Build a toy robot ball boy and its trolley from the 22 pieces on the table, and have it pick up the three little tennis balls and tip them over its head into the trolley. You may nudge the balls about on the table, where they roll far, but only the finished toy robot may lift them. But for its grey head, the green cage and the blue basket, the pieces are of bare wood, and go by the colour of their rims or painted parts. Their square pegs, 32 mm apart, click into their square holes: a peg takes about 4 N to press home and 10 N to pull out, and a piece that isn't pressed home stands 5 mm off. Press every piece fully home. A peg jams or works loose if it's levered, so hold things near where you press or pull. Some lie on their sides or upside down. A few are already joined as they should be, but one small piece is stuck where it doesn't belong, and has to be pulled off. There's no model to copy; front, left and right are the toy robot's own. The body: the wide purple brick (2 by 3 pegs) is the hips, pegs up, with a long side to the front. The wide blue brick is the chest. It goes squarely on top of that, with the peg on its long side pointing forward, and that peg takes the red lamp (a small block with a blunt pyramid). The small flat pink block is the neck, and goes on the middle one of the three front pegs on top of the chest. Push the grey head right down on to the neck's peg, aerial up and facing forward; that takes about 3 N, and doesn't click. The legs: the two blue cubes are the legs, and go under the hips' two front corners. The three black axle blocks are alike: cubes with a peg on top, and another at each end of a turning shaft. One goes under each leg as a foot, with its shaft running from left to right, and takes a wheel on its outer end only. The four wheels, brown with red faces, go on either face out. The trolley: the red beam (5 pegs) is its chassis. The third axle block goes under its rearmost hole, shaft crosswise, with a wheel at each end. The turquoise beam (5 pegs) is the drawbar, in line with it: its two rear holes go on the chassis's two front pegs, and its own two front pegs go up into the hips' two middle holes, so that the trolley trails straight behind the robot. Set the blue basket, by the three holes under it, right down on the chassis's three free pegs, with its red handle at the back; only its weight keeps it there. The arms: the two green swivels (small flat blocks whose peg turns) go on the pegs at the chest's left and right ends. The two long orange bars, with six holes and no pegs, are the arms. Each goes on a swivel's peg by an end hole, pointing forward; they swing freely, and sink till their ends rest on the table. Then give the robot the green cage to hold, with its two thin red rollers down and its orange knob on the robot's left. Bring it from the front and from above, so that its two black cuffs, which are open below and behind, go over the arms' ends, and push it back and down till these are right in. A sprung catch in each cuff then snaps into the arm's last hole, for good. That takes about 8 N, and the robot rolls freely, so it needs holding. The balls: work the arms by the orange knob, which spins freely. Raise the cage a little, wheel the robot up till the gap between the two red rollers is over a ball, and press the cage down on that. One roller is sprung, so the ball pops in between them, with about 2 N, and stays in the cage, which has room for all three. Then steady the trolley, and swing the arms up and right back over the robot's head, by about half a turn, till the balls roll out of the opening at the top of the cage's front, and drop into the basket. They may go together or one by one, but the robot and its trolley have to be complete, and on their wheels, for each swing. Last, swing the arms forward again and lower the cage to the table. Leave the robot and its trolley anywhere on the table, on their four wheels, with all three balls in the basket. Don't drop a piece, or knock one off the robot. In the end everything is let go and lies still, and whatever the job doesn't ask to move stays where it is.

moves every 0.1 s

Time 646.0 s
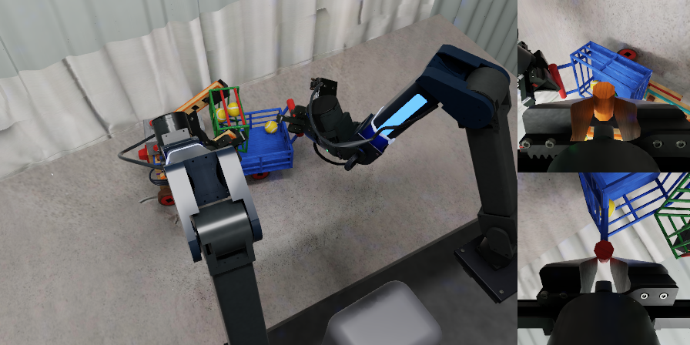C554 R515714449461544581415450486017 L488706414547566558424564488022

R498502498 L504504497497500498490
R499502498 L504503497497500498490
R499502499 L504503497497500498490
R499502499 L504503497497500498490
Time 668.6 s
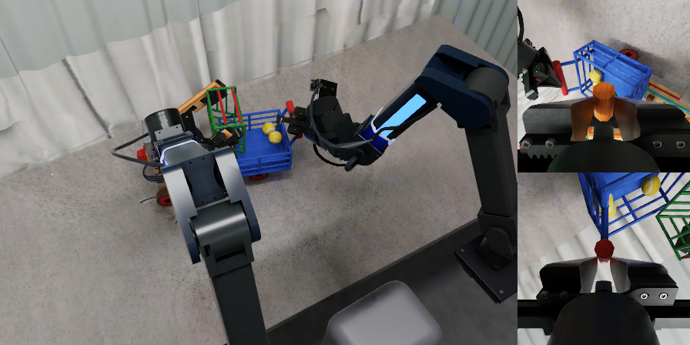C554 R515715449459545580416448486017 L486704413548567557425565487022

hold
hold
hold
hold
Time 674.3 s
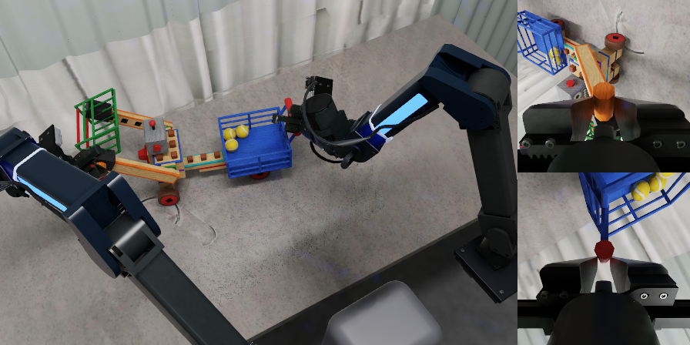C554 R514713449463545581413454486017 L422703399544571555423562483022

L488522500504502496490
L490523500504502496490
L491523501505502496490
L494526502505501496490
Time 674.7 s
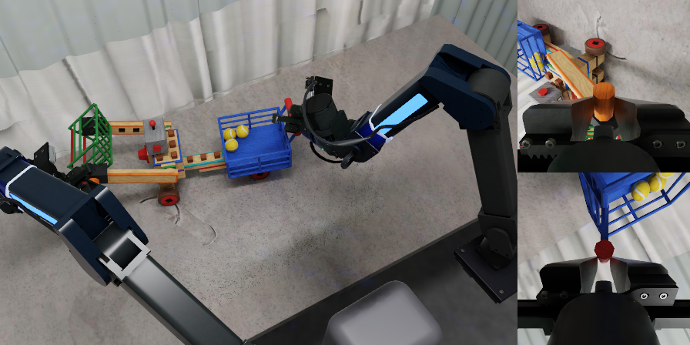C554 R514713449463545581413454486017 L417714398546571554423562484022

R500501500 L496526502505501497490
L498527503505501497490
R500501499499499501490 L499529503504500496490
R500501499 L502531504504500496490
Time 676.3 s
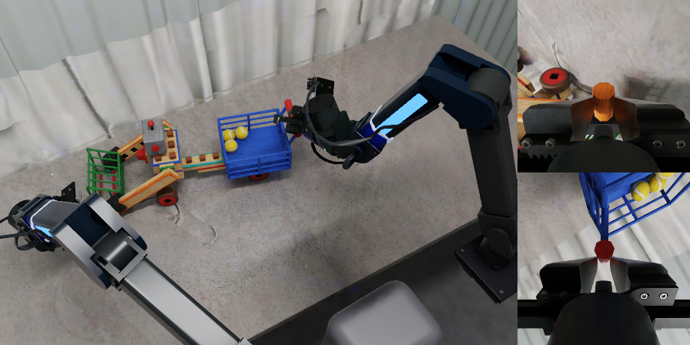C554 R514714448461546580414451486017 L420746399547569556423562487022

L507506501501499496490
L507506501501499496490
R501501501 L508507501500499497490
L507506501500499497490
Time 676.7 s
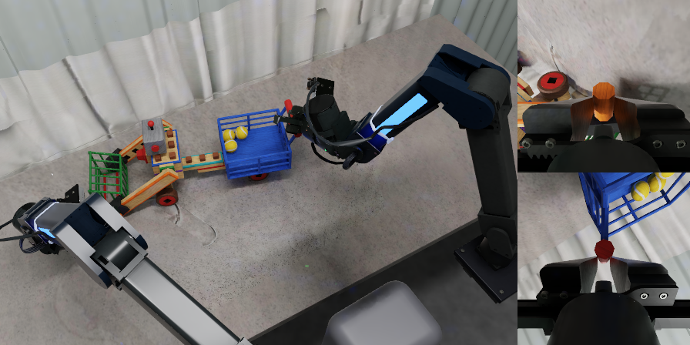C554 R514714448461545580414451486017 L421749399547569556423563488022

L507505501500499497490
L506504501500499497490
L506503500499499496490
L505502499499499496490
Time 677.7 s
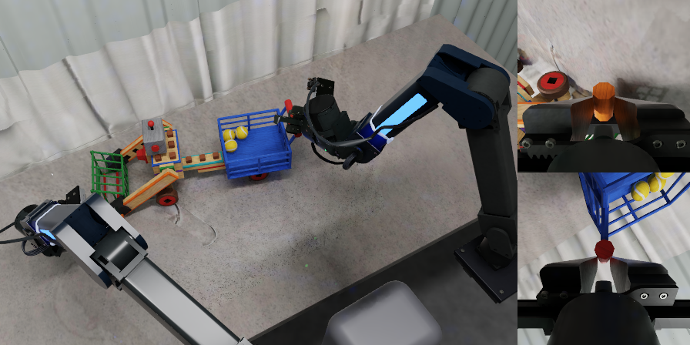C554 R514714449461545580414451486017 L422749399547567558424564488022

L503502499
L502502499
L501502499
hold
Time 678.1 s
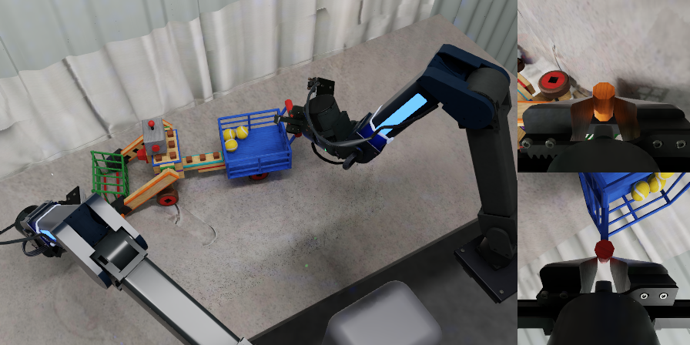C554 R514714449461545580414451486017 L422749399548566558425565488022

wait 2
R500500500500500501516 L501501500499500500516
R500500500500500501516 L501501500499500500516
R499500499500500501512 L501500500500501501512
R495501496499497501500 L501495503504502501500
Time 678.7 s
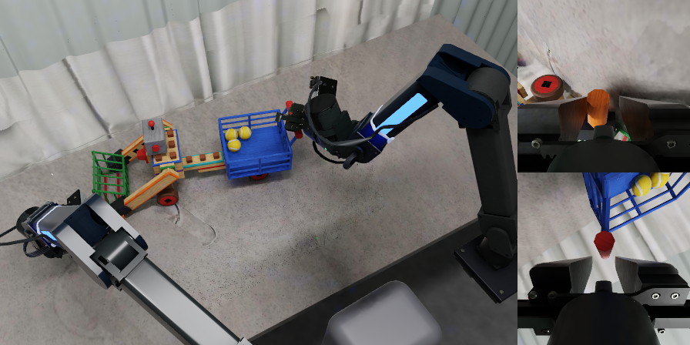C554 R515713450463544582414451487031 L422751398547569555426565483036

R495502495499497501500 L501494504504502501500
R496502497 L500494504503501500500
R497501498 L500494503
R503494491 L494488495
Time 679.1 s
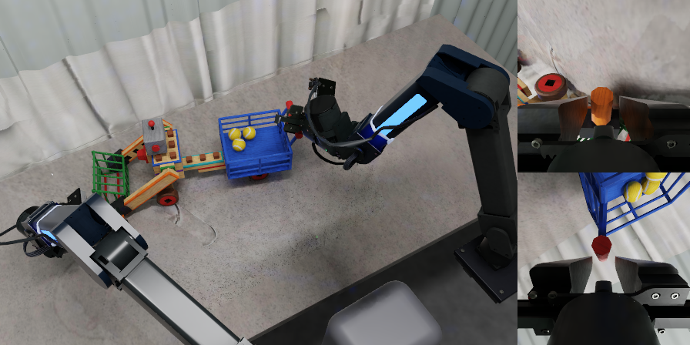C554 R515714448461545580414451486031 L422750399548567556425565486036

R509488484 L489482487
R516479485 L483475479
R522476490 L480473474500500501500
R529474496 L481470472
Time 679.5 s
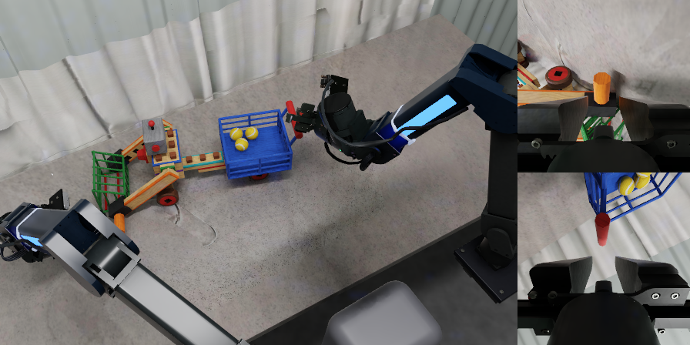C554 R521705443460544580415450485031 L416741391547567557425564486036

R534473499 L482470471
R535475500 L485470471
R534477498 L487471469
R520488498 L493483480
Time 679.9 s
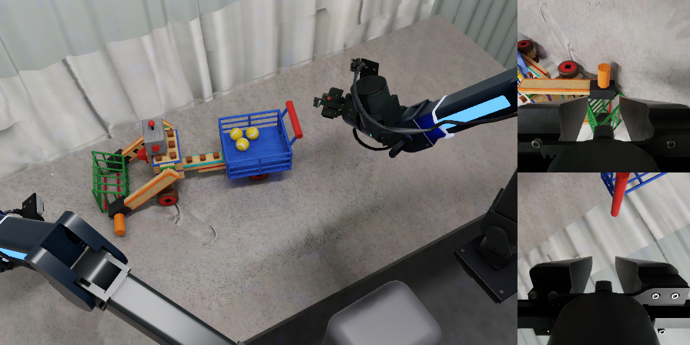C554 R533695443461543581415449486031 L409729381546567558424564487036

R507497499 L499494491
R501502499 L503501498
L502502498
L501501498
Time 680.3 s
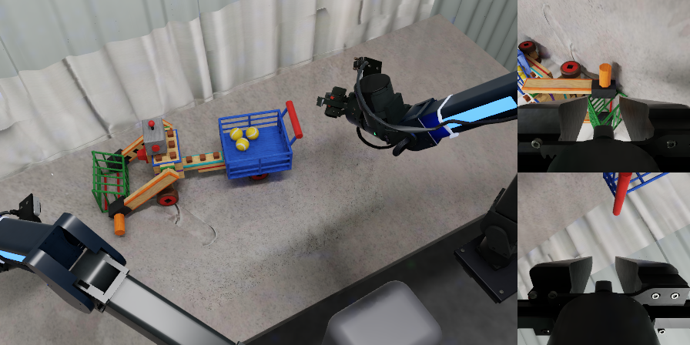C554 R534695443460544580415450486031 L409728380547567558424564487036

L500501498
hold
hold
hold
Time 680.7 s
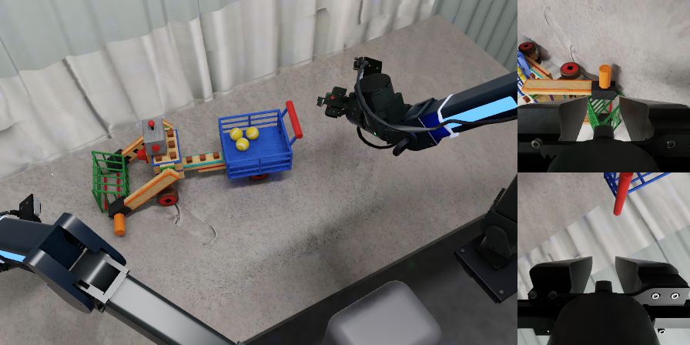C554 R534695443461545580414450486031 L410728380547567557424564487036

hold
hold
hold
hold
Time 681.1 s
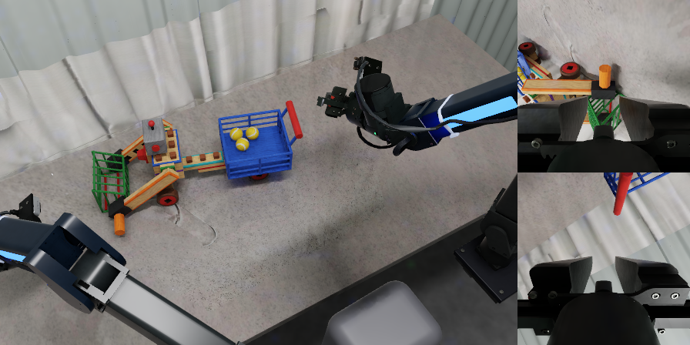C554 R534695443461545580414450486031 L409728380547568557424564487036

hold
hold
hold
hold
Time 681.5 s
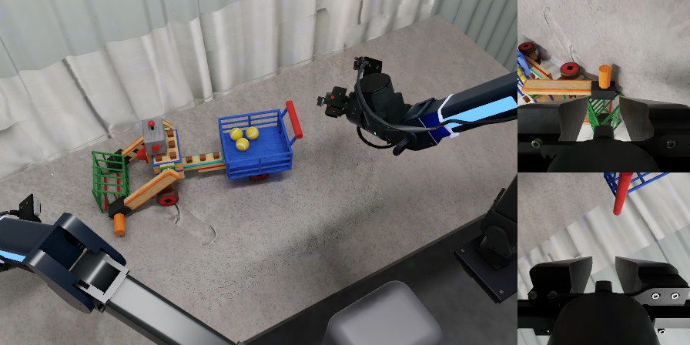C554 R534695443461545580415450486031 L409728380547568557424564486036

hold
hold
hold
hold
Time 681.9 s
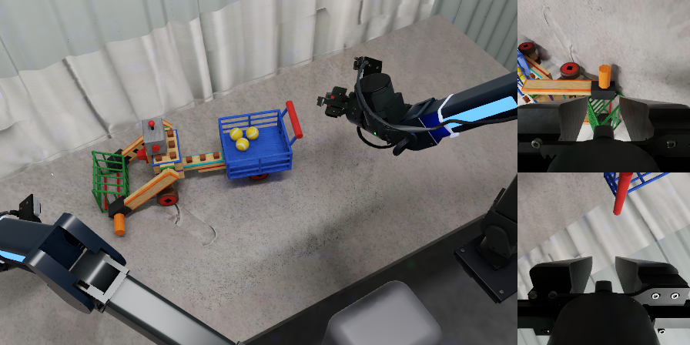C554 R534695443461545580415450486031 L409728380547568557424564486036

hold
hold
hold
hold
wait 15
done
